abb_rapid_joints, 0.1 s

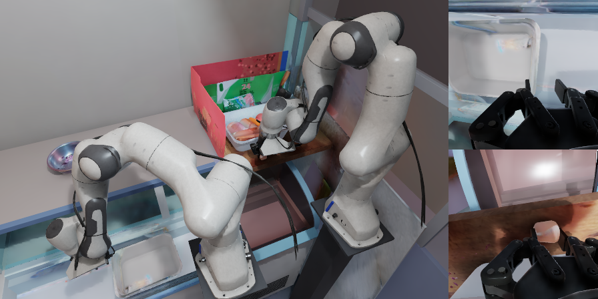R joints 14 13 3 -153 -70 173 90, 375 -80 493, 21 -3 -98, 10 99 -1, 37. L joints 44 70 16 -99 -52 151 94, 239 713 224, 2 -16 -99, -8 98 -16, 44. Camera -427 391 1422, 67 -24 -70, -33 -94 0
T_ROB_R: MoveAbsJ [13.5,12.6,3.0,-153.3,-69.5,172.7,89.5], vmax, fine, tool0;
T_ROB_R: g_MoveTo 37.1;
T_ROB_L: MoveAbsJ [44.1,70.1,16.0,-99.3,-52.3,151.4,94.4], vmax, fine, tool0;
T_ROB_L: g_MoveTo 44.0;

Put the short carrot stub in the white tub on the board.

T_ROB_R: MoveAbsJ [13.9,13.5,2.9,-153.1,-69.2,173.7,89.4], vmax, fine, tool0;
T_ROB_R: g_MoveTo 0.1;
T_ROB_L: g_MoveTo 44.8;
